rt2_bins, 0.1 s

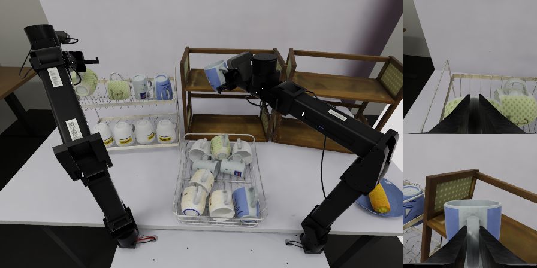R 375 -18 390, 85 52 -9, 52 -83 21, 13. L 373 482 421, 91 21 -35, 21 -98 -5, 13. Camera -322 50 704, 76 2 -65, 2 -100 0

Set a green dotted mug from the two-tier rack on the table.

0 143 115 126 140 119 104 255 112 126 123 130 126 137 255
